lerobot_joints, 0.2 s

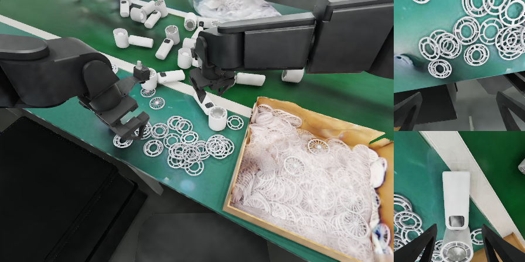R joints -78 13 101 -87 -95 -47 69, 570 -15 69, 1 0 -100, 44 -90 0, 60. L joints 85 -50 -106 127 87 40 -72, 436 196 120, 0 0 -100, -61 -79 0, 99. Torso joints 100. Base. Camera 217 26 467, 50 0 -86, 0 -100 0
{"right_j1.pos": -78.3, "right_j2.pos": 13.4, "right_j3.pos": 100.7, "right_j4.pos": -86.5, "right_j5.pos": -94.7, "right_j6.pos": -47.3, "right_j7.pos": 68.9, "right_grip.pos": 60, "left_j1.pos": 84.7, "left_j2.pos": -49.9, "left_j3.pos": -106.2, "left_j4.pos": 126.5, "left_j5.pos": 86.6, "left_j6.pos": 39.6, "left_j7.pos": -71.6, "left_grip.pos": 99, "t1.pos": 100.0, "forward.pos": 0.0, "left.pos": 0.0, "turn_left.pos": 0.0}

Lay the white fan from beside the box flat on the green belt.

{"right_j1.pos": -78.2, "right_j2.pos": 13.3, "right_j3.pos": 100.7, "right_j4.pos": -86.4, "right_j5.pos": -94.6, "right_j6.pos": -47.3, "right_j7.pos": 68.9, "right_grip.pos": 60, "left_j1.pos": 84.7, "left_j2.pos": -49.9, "left_j3.pos": -106.2, "left_j4.pos": 126.5, "left_j5.pos": 86.6, "left_j6.pos": 39.6, "left_j7.pos": -71.6, "left_grip.pos": 100, "t1.pos": 100.0, "forward.pos": -0.3, "left.pos": -0.2, "turn_left.pos": 0.0}
